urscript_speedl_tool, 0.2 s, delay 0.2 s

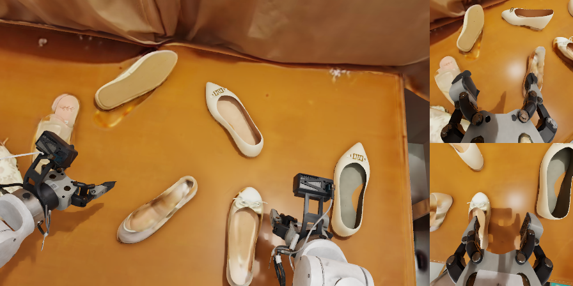R 167 805 163, -3 80 60, 98 14 -15, 93. L -257 768 259, 50 55 67, 80 0 -60, 103. Camera 911, 0 92 38, 100 0 0

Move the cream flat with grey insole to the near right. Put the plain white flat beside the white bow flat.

speedl(in_tool([0.080, 0.129, 0.024, -0.15, -0.11, -0.03]), a=5) # right
rq_move(56) # right
speedl(in_tool([-0.014, 0.142, 0.032, -0.30, 0.00, 0.17]), a=5) # left
rq_move(49) # left
